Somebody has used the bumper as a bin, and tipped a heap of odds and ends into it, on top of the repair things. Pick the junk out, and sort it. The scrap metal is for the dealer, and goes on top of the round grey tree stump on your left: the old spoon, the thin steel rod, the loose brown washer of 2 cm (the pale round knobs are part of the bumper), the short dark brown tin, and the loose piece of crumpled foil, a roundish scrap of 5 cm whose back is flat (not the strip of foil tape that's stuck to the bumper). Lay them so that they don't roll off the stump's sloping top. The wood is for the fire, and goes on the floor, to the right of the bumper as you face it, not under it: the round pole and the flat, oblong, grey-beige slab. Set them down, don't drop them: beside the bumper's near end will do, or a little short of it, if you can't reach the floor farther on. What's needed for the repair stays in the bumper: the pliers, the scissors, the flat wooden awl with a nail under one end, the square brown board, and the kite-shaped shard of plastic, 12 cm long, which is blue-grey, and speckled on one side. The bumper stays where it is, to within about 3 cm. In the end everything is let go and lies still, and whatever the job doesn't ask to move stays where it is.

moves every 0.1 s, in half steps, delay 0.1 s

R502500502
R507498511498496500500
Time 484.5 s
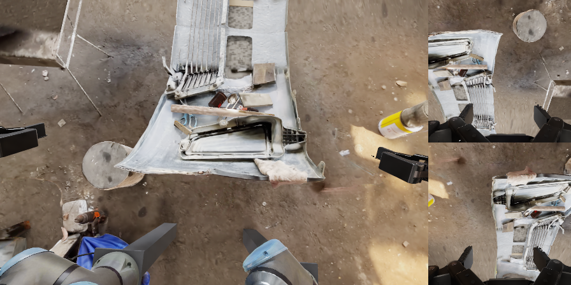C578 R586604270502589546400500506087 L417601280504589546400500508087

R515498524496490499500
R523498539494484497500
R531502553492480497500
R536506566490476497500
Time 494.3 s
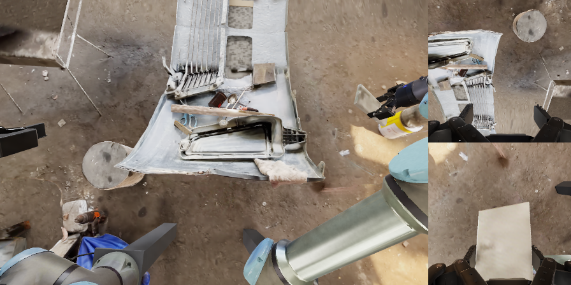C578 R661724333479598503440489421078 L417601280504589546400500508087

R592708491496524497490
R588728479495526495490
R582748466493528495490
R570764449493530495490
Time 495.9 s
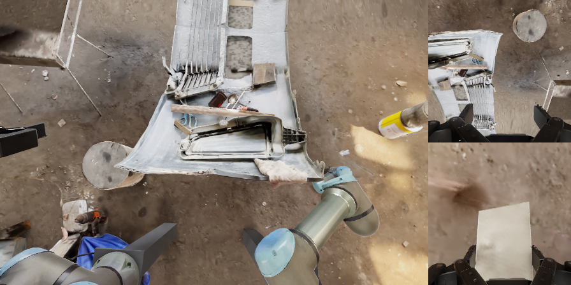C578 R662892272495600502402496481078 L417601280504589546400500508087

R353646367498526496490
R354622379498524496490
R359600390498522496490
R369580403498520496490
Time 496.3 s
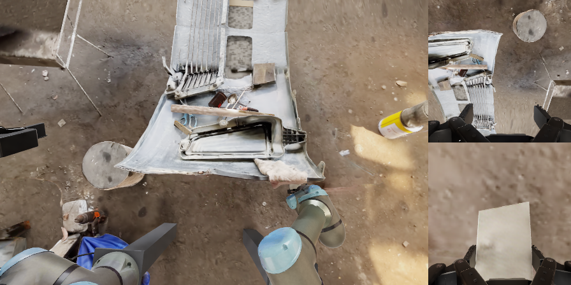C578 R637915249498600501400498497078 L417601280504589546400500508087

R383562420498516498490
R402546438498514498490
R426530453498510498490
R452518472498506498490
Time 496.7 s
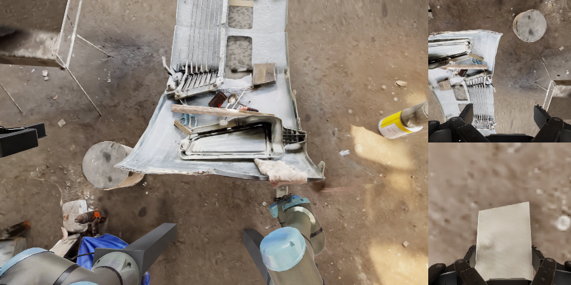C578 R619925237500600500400500506078 L417601280504589546400500508087

R478508487
R491504495
R494502497
R494502497
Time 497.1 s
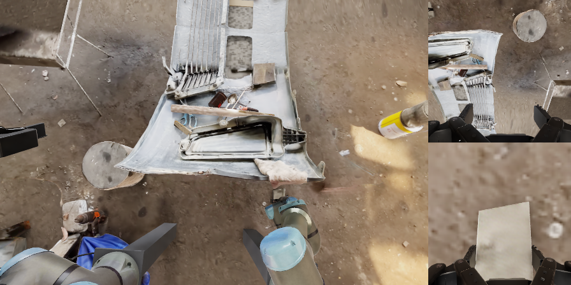C578 R616925236500600500400500507078 L417601280504589546400500508087

R494502497
R496502499
R496502499
R496500499
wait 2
R506500503
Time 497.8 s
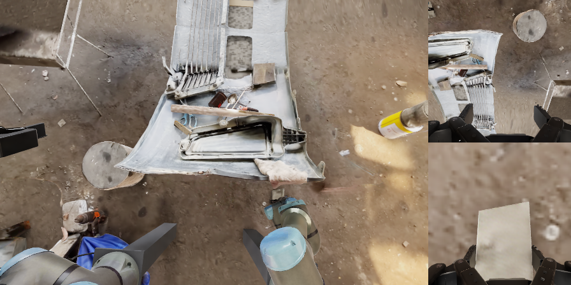C578 R616926235500600499400500507078 L417601280504589546400500508087

hold
hold
R494500497
hold
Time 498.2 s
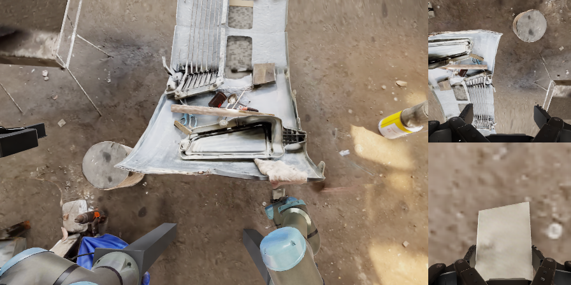C578 R616926235500600500400500507078 L417601280504589546400500508087

hold
R506500501
hold
hold
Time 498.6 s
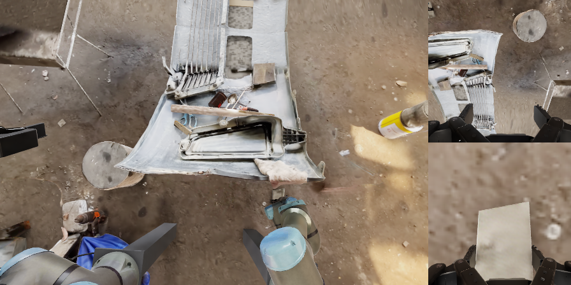C578 R617925236501600500400501507078 L417601280504589546400500508087

R496500499
hold
hold
R504500501
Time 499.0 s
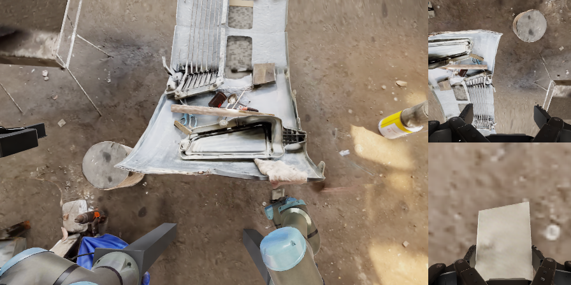C578 R616926235500600499400500507078 L417601280504589546400500508087

hold
hold
R494500499
R496500499
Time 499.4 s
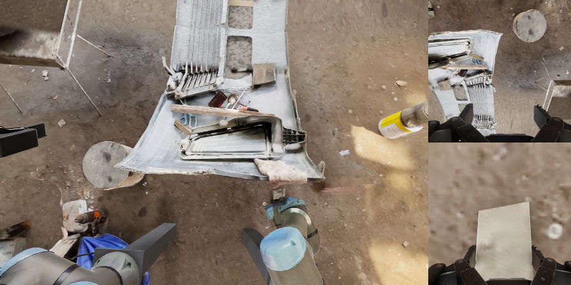C578 R616926235500600500400500507078 L417601280504589546400500508087

hold
R504500501
hold
hold
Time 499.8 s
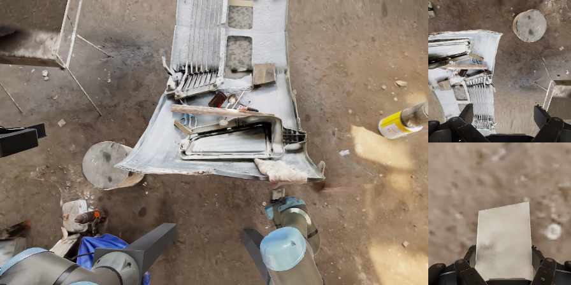C578 R616925236501600500400501507078 L417601280504589546400500508087

R494510497
R489518495
R492518497
R494512499
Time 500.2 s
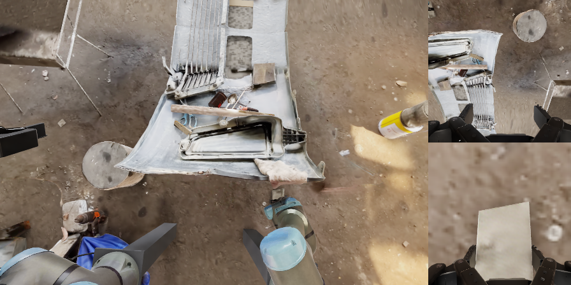C578 R615928235500600500400500507078 L417601280504589546400500508087

R500506500
hold
R498500500500500500514
R498500500500500500510
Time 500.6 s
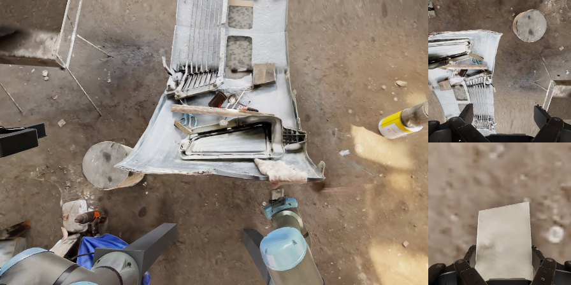C578 R615929235500600500400500507078 L417601280504589546400500508087

R500500500500500500510
R504500501500500500507
hold
hold
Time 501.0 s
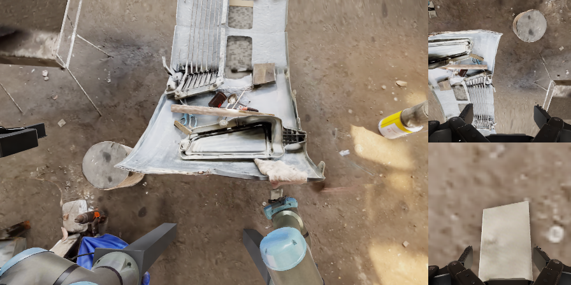C578 R615929235500600499400500507087 L417601280504589546400500508087

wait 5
R502480500
R502458500
R504438503
R511436509
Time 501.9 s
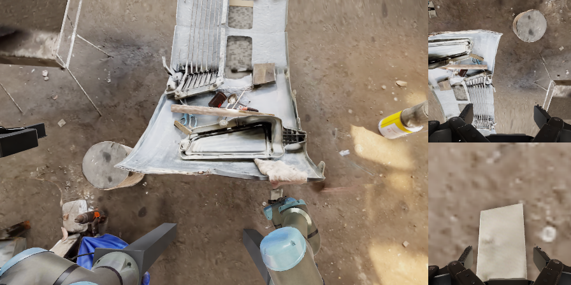C578 R614923235500600499400500507087 L417601280504589546400500508087

R512430517502494500500
R517422526502488500500
R527404541502480500500
R535392552500478498500
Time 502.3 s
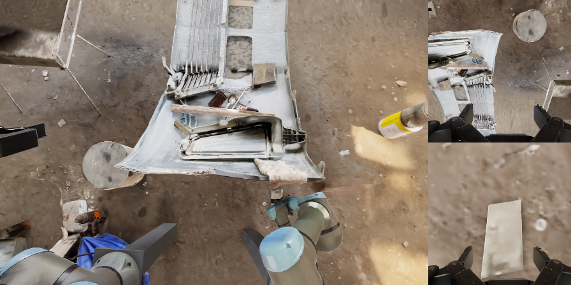C578 R617909238499600500400499501087 L417601280504589546400500508087

R537384558500476498494
R535382558500476500494
R535382556500476500493
R535382556500476500500
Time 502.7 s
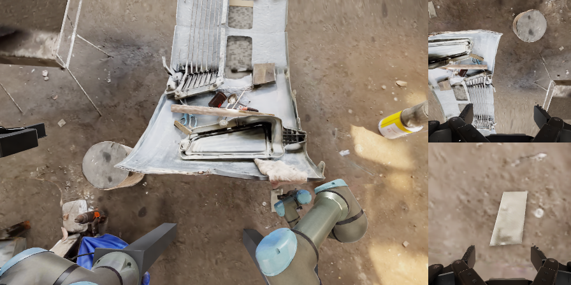C578 R623888248499600499401499486081 L417601280504589546400500508087

R537382556502476498500
R537382556502474500500
R537382558502476500500
R535382558500476500500
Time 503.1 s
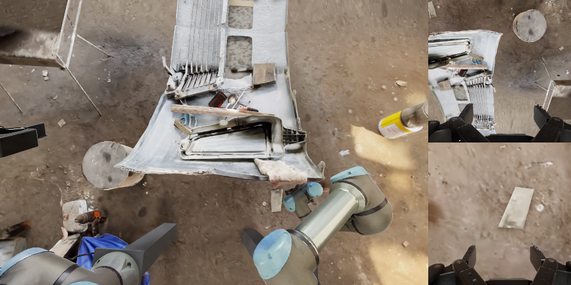C578 R629867258500600500404499471080 L417601280504589546400500508087

R533382558500476498493
R533382558500474498493
R533382556500476500492
R535380556500476500500
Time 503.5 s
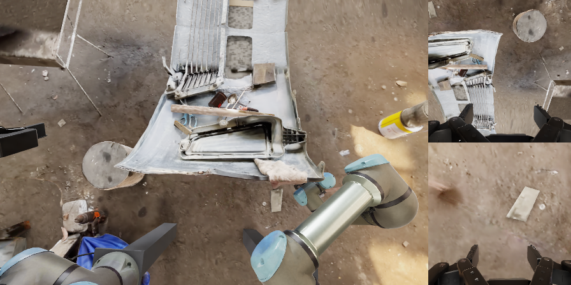C578 R634845268500600499410500457073 L417601280504589546400500508087

R535380556500476500500
R533382556502474500500
R533382556502476500496
R533380558502476500500
